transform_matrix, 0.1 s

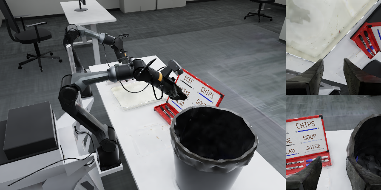R 310 -326 325, 78 -8 -62, -11 -99 0, 45. L 255 157 157, 16 -48 -86, 71 -56 44, 35. Camera -132 -993 840, 32 77 -55, 92 -38 -1
right matrix: 0.615 -0.107 0.782 0.310 -0.067 -0.994 -0.083 -0.326 0.786 -0.002 -0.618 0.325; gripper: 0.045
left matrix: 0.691 0.706 0.157 0.255 0.678 -0.557 -0.480 0.157 -0.252 0.438 -0.863 0.157; gripper: 0.035

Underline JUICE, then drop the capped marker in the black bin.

right matrix: 0.622 -0.098 0.777 0.306 -0.064 -0.995 -0.075 -0.324 0.781 -0.003 -0.625 0.322
left matrix: 0.691 0.706 0.157 0.255 0.678 -0.557 -0.480 0.157 -0.251 0.438 -0.863 0.157; gripper: 0.036
